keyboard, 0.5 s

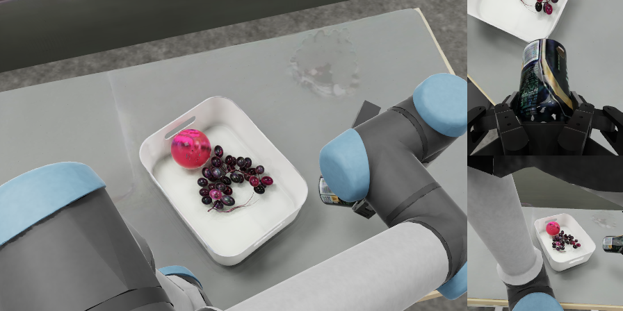R 217 874 394, -12 99 6, 44 0 90, 62. Camera 1050, 0 89 46, 100 0 0

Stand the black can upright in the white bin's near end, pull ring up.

> a25 r7 k3 l6 x40
